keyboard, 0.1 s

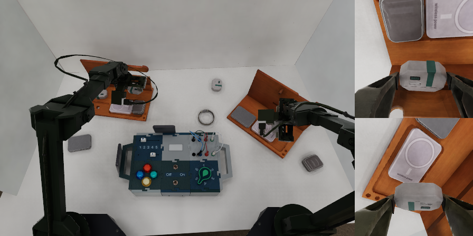R 367 774 363, 15 96 23, 13 -25 96, 60. L -199 790 555, 9 96 28, -98 3 20, 61. Camera 871, -2 89 46, 100 2 0

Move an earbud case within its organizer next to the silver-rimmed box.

R> d1 f2 w6 k1 q4 l2 x12 L> d1 f3 w1 x12
